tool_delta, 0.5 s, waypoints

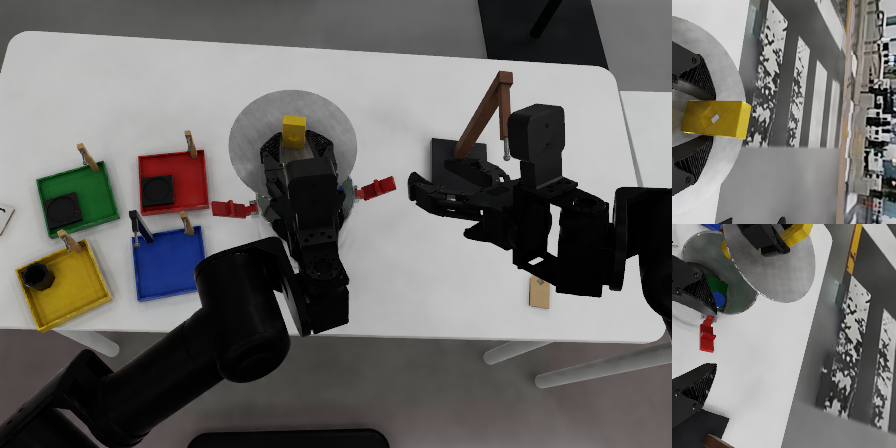R 187 662 337, -40 65 65, 90 12 43, 47. L 0 668 380, -15 32 94, 99 0 16, 31. Camera 962, 8 93 36, 100 -8 0

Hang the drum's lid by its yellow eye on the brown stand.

R561480497487487512501 L500500500500500500469
